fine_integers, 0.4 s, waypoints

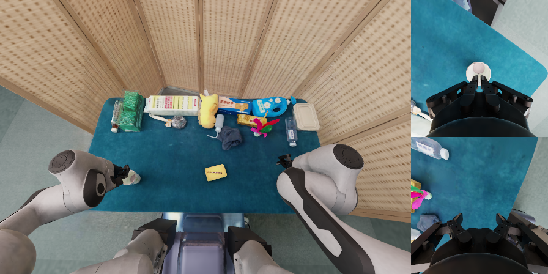R 376 -342 171, 0 0 -100, -94 -34 0, 85. L 302 401 123, 0 -1 -100, -58 81 0, 7. Camera 253 2 853, 37 3 -93, 9 -100 0
37636,-34182,17150,25746,-17975,17,8477,30204,40055,12317,9547,-29898,80,730

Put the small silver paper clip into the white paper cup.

37553,-34163,17195,25794,-18033,-61,8492,30043,39637,9917,9517,-29962,-35,0
